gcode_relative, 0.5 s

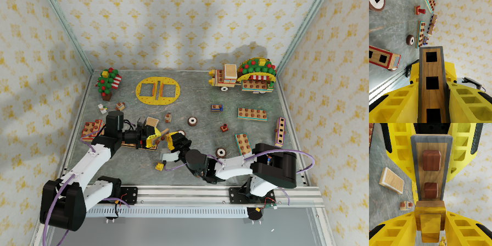R 203 54 175, 78 61 -11, 28 -19 94, 31. L 200 108 188, 11 -96 -25, 29 -21 93, 31. Camera -165 3 954, 49 -1 -87, 0 -100 1

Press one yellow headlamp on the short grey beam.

T1 G91 G1 X-4.0 Y-2.3 Z-3.9 A-0.5 B-0.1 C0.0 S0.0
T2 G91 G1 X17.7 Y0.8 Z-5.7 A-0.6 B-0.5 C-1.0 S0.0
